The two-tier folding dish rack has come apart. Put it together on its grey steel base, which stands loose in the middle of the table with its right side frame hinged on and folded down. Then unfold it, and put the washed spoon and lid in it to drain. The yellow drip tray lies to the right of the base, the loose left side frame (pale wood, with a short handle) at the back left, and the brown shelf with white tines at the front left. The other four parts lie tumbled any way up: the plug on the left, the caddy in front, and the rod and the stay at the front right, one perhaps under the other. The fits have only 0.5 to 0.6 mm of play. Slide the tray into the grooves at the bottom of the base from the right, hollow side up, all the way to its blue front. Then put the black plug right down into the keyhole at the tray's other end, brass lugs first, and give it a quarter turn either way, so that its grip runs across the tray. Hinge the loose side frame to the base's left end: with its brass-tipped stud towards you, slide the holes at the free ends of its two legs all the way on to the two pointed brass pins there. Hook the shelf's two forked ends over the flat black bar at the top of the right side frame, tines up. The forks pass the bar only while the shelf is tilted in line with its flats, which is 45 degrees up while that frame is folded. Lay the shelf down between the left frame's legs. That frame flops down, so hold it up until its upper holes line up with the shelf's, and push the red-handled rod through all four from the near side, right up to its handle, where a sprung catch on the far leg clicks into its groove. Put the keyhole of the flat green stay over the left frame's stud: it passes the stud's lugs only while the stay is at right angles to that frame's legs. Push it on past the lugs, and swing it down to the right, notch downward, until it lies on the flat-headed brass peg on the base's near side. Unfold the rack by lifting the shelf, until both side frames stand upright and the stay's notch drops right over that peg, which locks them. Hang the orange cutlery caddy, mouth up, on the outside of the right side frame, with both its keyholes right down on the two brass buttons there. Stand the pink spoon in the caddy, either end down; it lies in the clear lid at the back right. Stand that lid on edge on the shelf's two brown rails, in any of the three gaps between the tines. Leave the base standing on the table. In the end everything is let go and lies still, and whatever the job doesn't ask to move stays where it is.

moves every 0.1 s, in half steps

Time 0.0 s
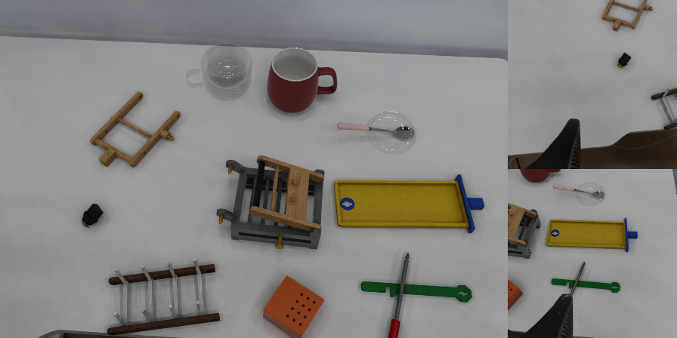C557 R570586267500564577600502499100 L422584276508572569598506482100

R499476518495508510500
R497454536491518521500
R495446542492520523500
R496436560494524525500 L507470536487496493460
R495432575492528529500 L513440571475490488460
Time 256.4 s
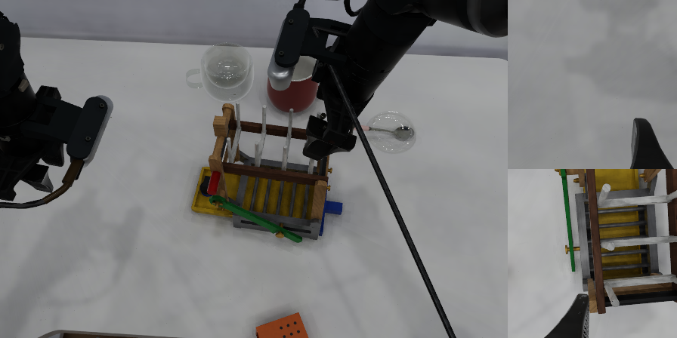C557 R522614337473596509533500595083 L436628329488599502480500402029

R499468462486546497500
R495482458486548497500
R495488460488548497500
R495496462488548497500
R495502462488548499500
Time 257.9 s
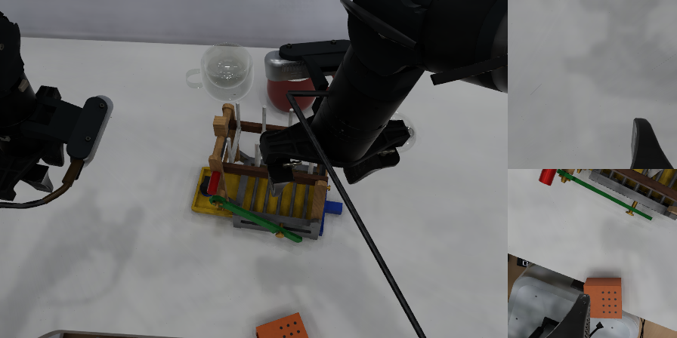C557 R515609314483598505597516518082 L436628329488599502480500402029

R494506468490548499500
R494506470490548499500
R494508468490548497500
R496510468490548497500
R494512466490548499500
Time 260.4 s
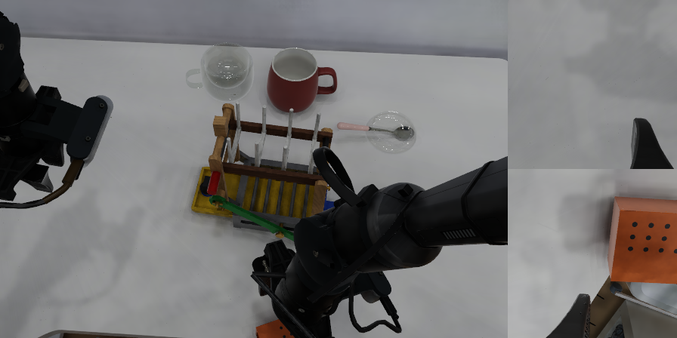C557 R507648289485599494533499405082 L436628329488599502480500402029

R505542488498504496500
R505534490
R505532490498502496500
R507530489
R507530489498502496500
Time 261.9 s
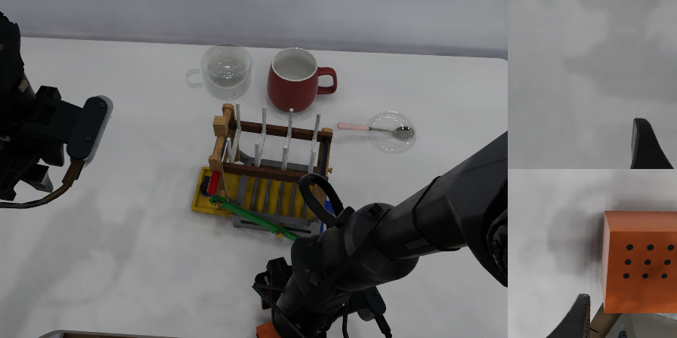C557 R507656287487599493529497404082 L436628329488599502480500402029

hold
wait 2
R496518498500502502500
R492534499
R492532499
R490530501
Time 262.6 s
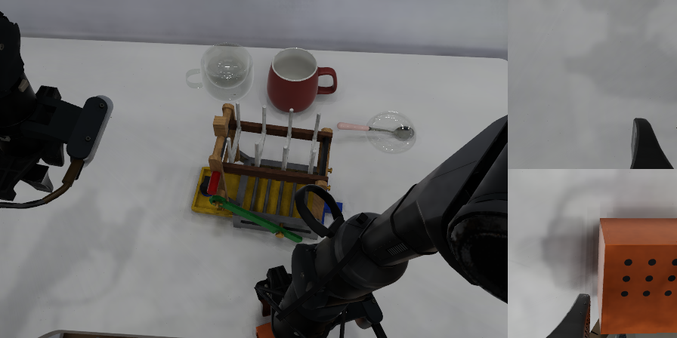C557 R507661286487599492529496404082 L436628329488599502480500402029

R486526503
R486524505
R486516507
R486512507
R486512507
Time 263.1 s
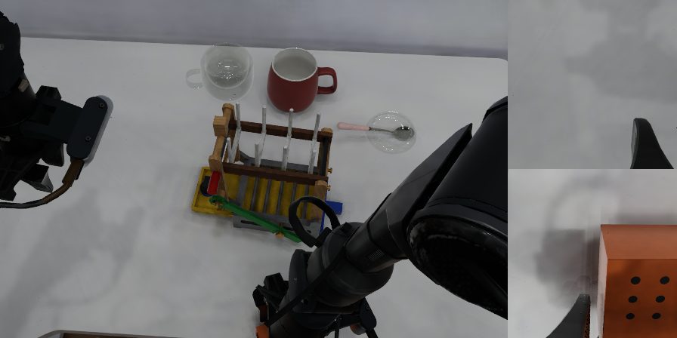C557 R507666286487599492529497404082 L436628329488599502480500402029

R488514507
R488514507
R488512507
R488506507
R490502507
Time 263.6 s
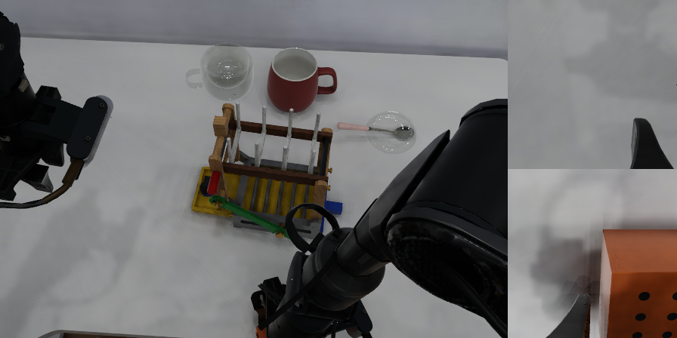C557 R506668286487599492529497404082 L436628329488599502480500402029

R490498507
R490498507
R490498507
R492498507
R494498506
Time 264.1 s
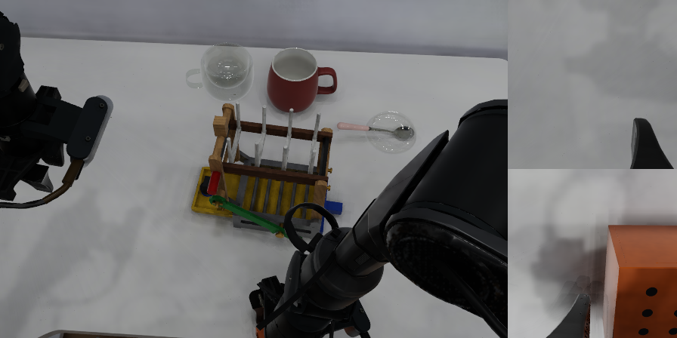C557 R505668286486599493529497404082 L436628329488599502480500402029

R496498504
hold
hold
R500500500500500500460
R500500500500500500460
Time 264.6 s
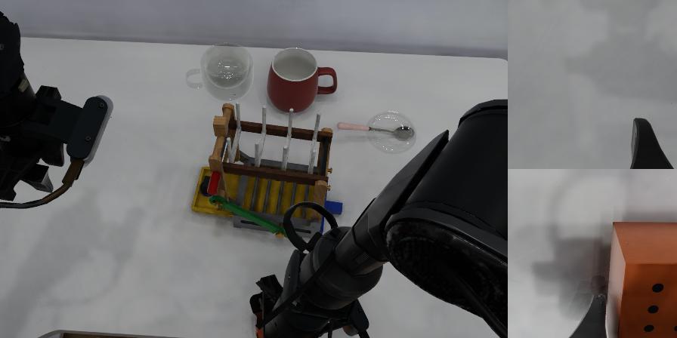C557 R505668286486599493529498404063 L436628329488599502480500402029

R500500500500500500460
R500500500500500500460
R500500500500500500460
R500500500500500500460
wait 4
R512468503500496500490
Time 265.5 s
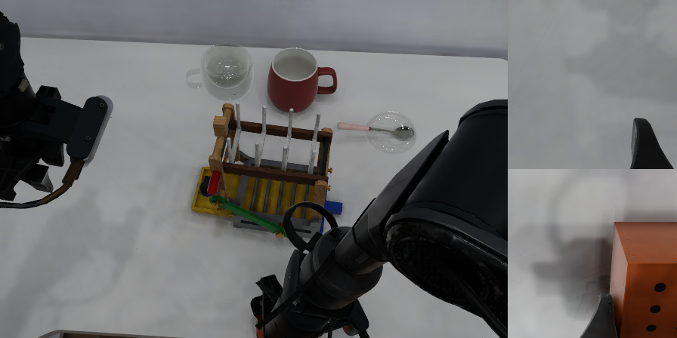C557 R505668286486599493529498404060 L436628329488599502480500402029

R525436508498492500490
R556418522500478500490
R584418530498464498490
R596440529498458496490
R594458525498456496490
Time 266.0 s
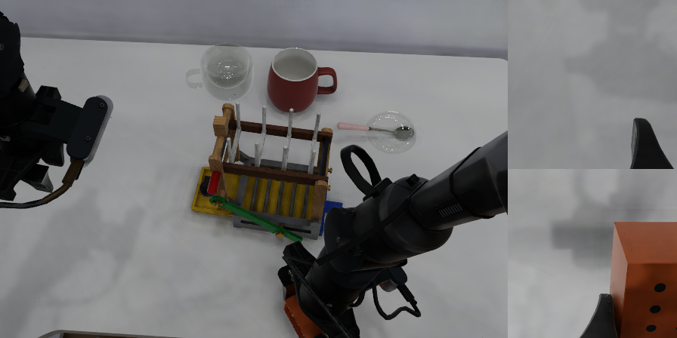C557 R516654293487599492545499411060 L436628329488599502480500402029

R580472518498460496490
R576492519498462498490
R578510521498462498490
R576520521498462498490
R573536517496464498490
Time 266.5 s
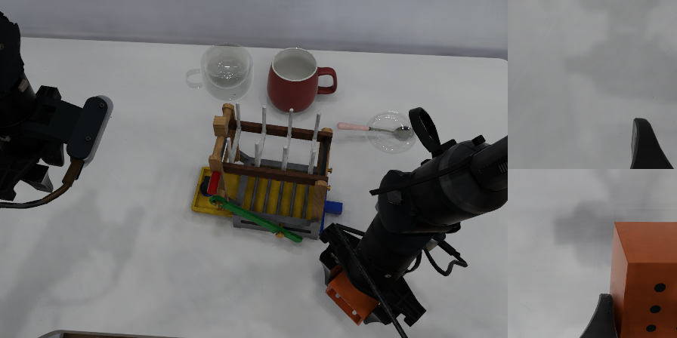C557 R531654299490599490565499424060 L436628329488599502480500402029

R565542515496466498490
R555540518498470500490
R544532521502476500490
R533524518502480500490
R525522514502486500490
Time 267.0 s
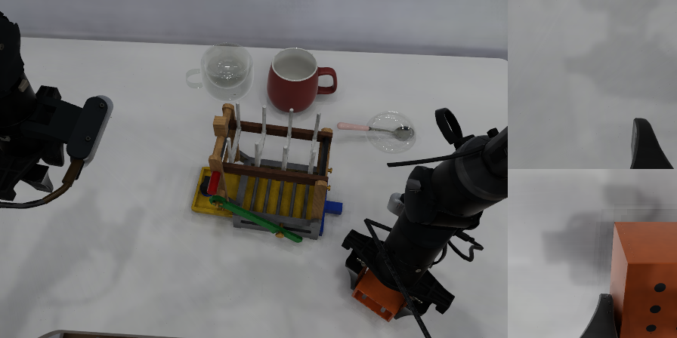C557 R541662301492599486577497436060 L436628329488599502480500402029

R519522511500490500490
R515522507500494500490
R508514505
R506514504
R502514504
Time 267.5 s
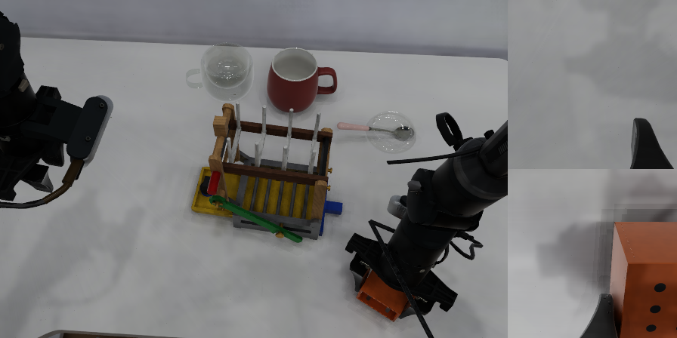C557 R543665301493599485579496439060 L436628329488599502480500402029

R502518504
R502518502
R502514502
R502506502
R502502504
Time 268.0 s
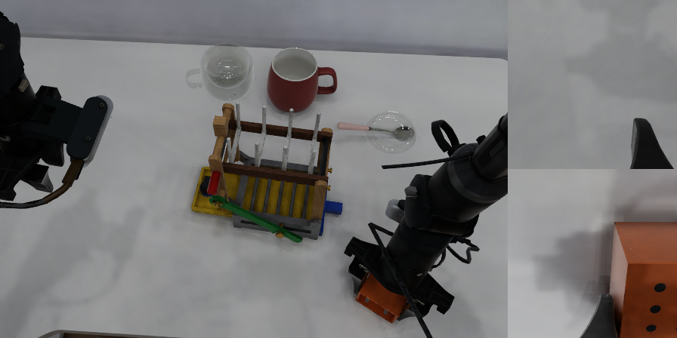C557 R543668302493599486579497439060 L436628329488599502480500402029

R502500504
hold
hold
hold
hold
hold
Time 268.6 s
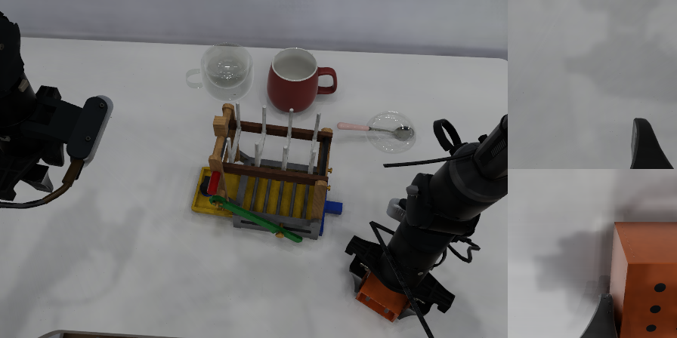C557 R543668302493599486579497439060 L436628329488599502480500402029

hold
R500500500500500500523
R500500500500500500523
R500500500500500500519
hold
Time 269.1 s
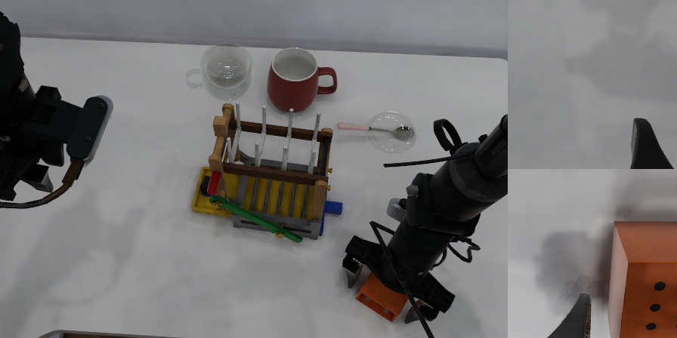C557 R543668302493599486579497439082 L436628329488599502480500402029

hold
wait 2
R504464504
R511428509
R513418519512512501500
R518426523520520503500
